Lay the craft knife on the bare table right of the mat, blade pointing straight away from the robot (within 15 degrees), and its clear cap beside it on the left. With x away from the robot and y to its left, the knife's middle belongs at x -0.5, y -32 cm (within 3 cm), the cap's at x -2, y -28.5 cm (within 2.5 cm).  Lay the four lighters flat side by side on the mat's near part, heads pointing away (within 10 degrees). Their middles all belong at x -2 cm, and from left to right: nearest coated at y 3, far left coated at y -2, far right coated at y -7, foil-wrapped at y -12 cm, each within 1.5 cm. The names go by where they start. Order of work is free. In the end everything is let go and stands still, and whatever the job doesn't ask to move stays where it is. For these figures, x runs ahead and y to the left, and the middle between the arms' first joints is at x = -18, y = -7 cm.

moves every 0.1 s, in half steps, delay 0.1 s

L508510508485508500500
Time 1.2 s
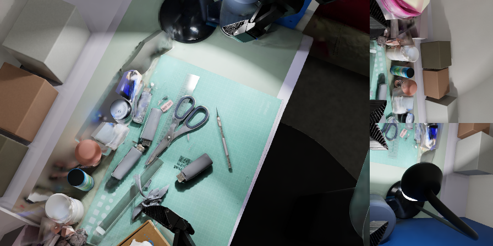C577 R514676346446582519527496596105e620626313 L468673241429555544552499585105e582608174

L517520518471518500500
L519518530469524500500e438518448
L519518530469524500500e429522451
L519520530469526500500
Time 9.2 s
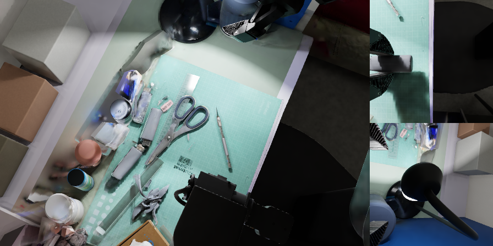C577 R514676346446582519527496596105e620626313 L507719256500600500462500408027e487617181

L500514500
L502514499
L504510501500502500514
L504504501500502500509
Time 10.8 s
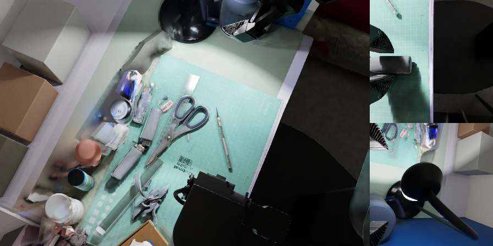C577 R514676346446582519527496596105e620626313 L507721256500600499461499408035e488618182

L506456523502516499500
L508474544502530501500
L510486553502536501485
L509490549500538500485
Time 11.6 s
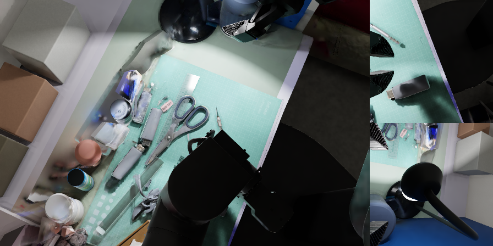C577 R514676346446582519527496596105e620626313 L511713270500600500428500431021e481619198

L507498550500536500500
L509500549500538500500
L506500546501534502500
L504500538499528502500e503498557
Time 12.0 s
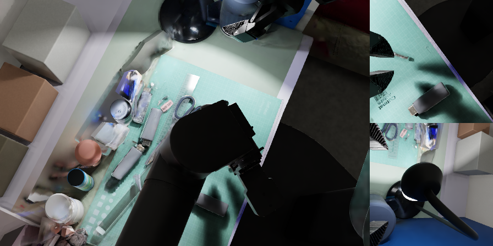C577 R514676346446582519527496596105e620626313 L514713280501600500413501452021e479618212

L504500530499524502500e506500544
L501500520500512500500
L502500516502510499500
L500500515500510500500
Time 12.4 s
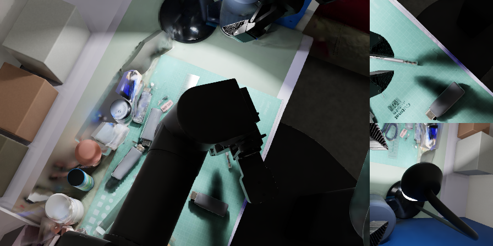C577 R514676346446582519527496596105e620626313 L515713285500600500407500464021e480618221

L503498518500512500500
L502498516500512500500
L502498514501512502500
L500500515501512502500
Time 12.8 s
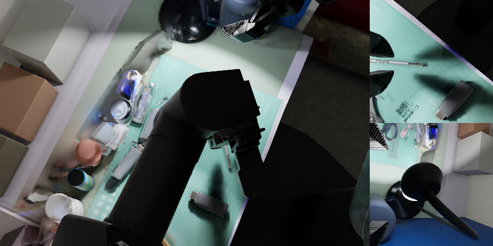C577 R514676346446582519527496596105e620626313 L516713288500600500404500472021e480617225

L501500510500508500500
L499500504
Le506506498
hold
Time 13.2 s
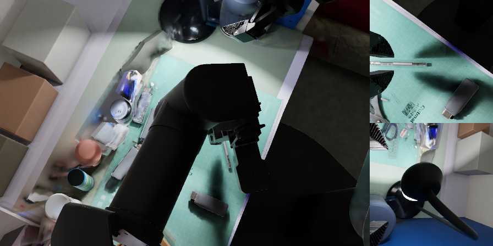C577 R514676346446582519527496596105e620626313 L516713290500600500403500476021e480616228

hold
hold
hold
L498528501
L498554501
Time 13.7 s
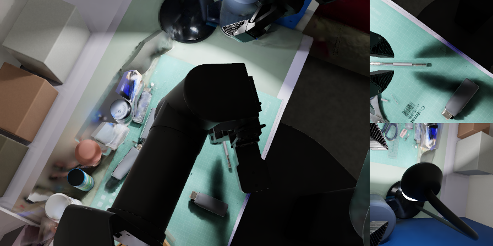C577 R514676346446582519527496596105e620626313 L516714290500600501403500476021e481617228

L503544495
L505528497
L504526501
L504520499498502501485
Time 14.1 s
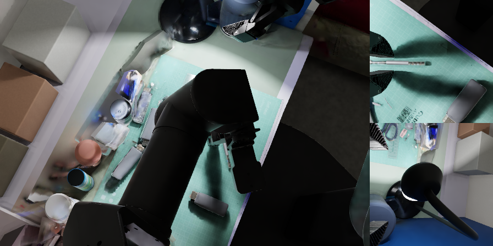C577 R514676346446582519527496596105e620626313 L515721290500600501403500476021e483619229

L503508497498502501485
L504500499500500500489e507508496
Le507508494
L504500499
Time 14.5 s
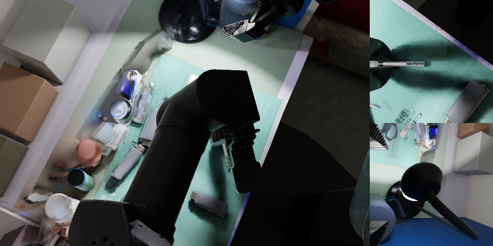C577 R514676346446582519527496596105e620626313 L515723290499600500403499476007e484619230

hold
hold
L502490499
L502480499
L501454502
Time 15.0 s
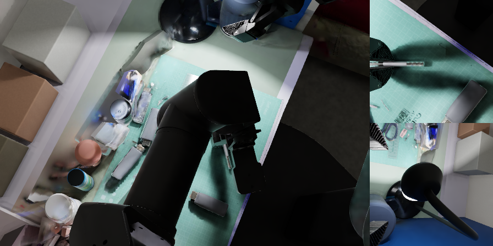C577 R514676346446582519527496596105e620626313 L516722290500600500403499476007e484619229

L497434503
L496452507
L496482507
L494498502
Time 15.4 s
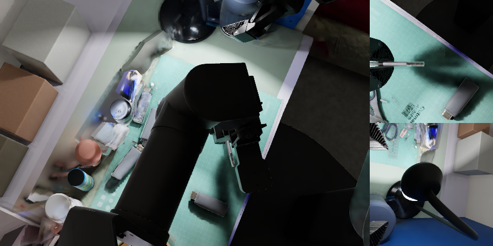C577 R514676346446582519527496596105e620626313 L516713290500600500403500476007e482618227

L496498501
L496498501
L496498501
L496498501
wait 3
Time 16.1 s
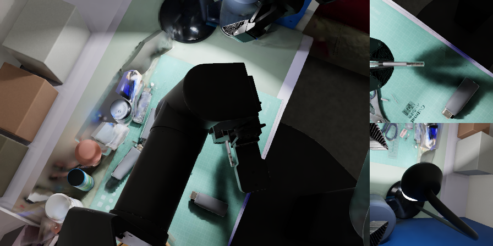C577 R514676346446582519527496596105e620626313 L516713290500600500403500476007e482618227

hold
L513502525507486496500
L526502549514474492500
L537504558518468489500
L538504556517468487500
L538504556517468487500
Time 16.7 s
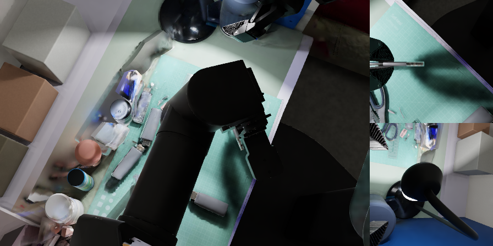C577 R514676346446582519527496596105e620626313 L520713300504599510409507460007e485621226

L536502557517466485500
L538502556514468484500
L536504557514468484500
L537504558514468484500
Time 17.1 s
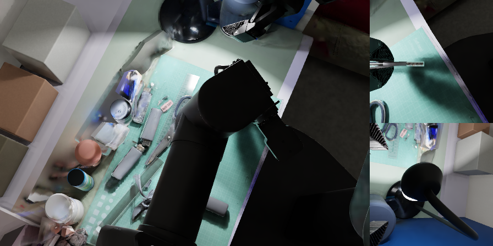C577 R514676346446582519527496596105e620626313 L526713312510597523422522441007e491626224

L538504556514468482500
L537504558514468482500
L536506557513470480500
L538508556513470478500
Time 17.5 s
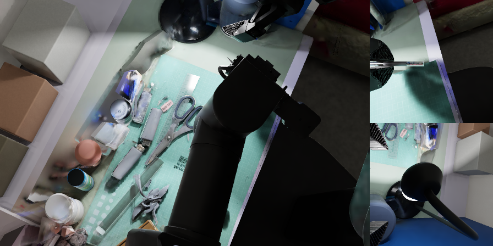C577 R514676346446582519527496596105e620626313 L532714324515592536440537429007e498631224

L533510551511472480500
L523508531507482488500
L515520519505486488500
L511530518507486488500
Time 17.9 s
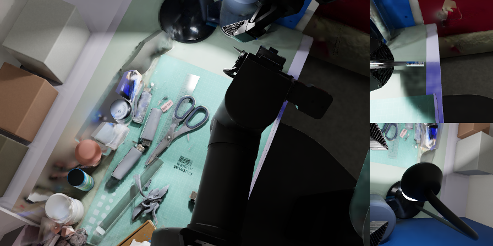C577 R514676346446582519527496596105e620626313 L538715333519587545458549424007e506634225

L510532514505486488500
L510522508502490491500
L505520503499496496500
L504518501
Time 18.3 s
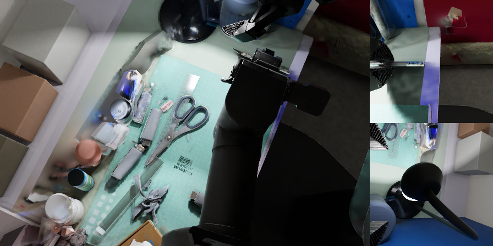C577 R514676346446582519527496596105e620626313 L539720335521585549467553422007e509635226

L504518499
L504516499
L506508500500500500508
L507500504500500500508
